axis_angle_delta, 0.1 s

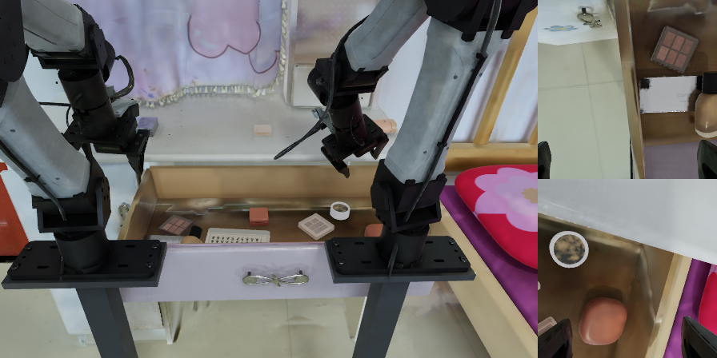R 257 -233 15, 32 -37 -87, 27 -85 46, 68. L 187 239 52, 23 -1 -97, -11 -99 -2, 88. Camera -411 -3 413, 84 -5 -55, -5 -100 3

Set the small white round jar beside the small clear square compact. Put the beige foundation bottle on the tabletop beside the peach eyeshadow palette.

right position: 0.9 1.5 -1.2; rotation: 0.34 -0.77 -0.54 18.6; gripper: 6.9
left position: -3.6 -2.3 -1.5; rotation: 0.37 0.79 0.49 3.0; gripper: 8.9
